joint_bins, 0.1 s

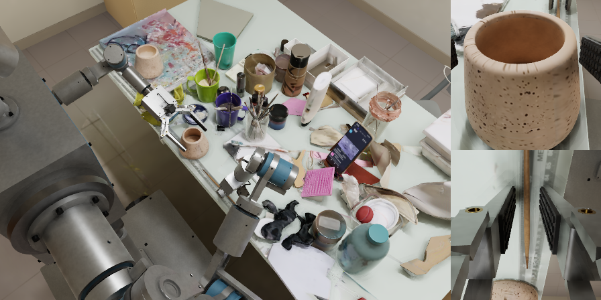R joints 126 -88 -106 -86 31 114 116, 371 -110 18, 0 30 -95, -100 -2 0, 21. L joints -85 -95 96 -107 -57 80 73, 402 76 50, 18 -89 -41, -98 -20 -1, 93. Camera 54 -508 1086, 33 41 -85, 78 -62 0

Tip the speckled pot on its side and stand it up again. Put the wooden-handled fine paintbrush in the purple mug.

128 128 128 128 128 128 128 0 128 128 128 128 128 128 128 144
